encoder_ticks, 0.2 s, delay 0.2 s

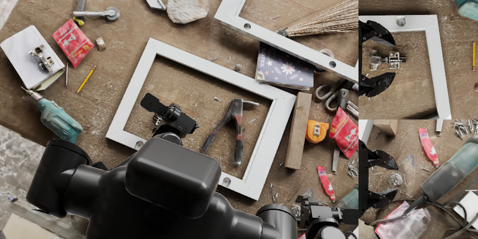R joints 39 -22 -23 -98 -110 30 -60, 106 -441 29, 0 0 -100, -97 -23 0, 55. L joints 4 1 -36 -85 70 -23 83, 277 110 38, 9 30 -95, 96 -27 0, 73. Camera 53 -17 1525, 16 5 -99, 28 -96 0
2493,1794,1781,938,798,2389,1370,55,2098,2055,1643,1081,2845,1781,2997,73

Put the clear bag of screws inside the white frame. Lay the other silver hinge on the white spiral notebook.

2490,1789,1785,947,804,2395,1378,55,2059,2081,1593,1116,2905,1731,2993,74
